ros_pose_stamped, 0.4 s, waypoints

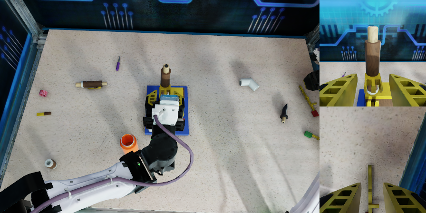R 507 -500 66, 32 8 -94, 31 -95 2, 28. L 338 27 252, 100 -1 0, -1 -100 0, 42. Camera 34 34 826, 43 1 -90, 4 -100 1
right_pose: {position: {x: 0.5068, y: -0.4999, z: 0.0655}, orientation: {x: -0.973, y: -0.158, z: -0.166, w: 0.015}}
right_gripper: {position: 0.0283}
left_pose: {position: {x: 0.3379, y: 0.0275, z: 0.2518}, orientation: {x: 0.707, y: -0.002, z: 0.707, w: 0.003}}
left_gripper: {position: 0.0424}

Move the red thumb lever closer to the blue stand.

right_pose: {position: {x: 0.4974, y: -0.4994, z: 0.0528}, orientation: {x: -0.977, y: -0.158, z: -0.144, w: 0.024}}
right_gripper: {position: 0.0285}
left_pose: {position: {x: 0.3379, y: 0.0275, z: 0.2520}, orientation: {x: 0.707, y: -0.001, z: 0.707, w: 0.004}}
left_gripper: {position: 0.0428}
